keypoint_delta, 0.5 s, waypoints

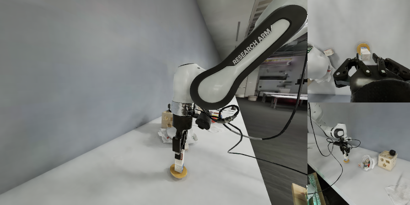R 114 289 408, -1 100 0, -48 0 -88, 57. Camera 391, 0 19 98, 100 -2 0

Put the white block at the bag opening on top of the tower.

R503460504500500498502501507
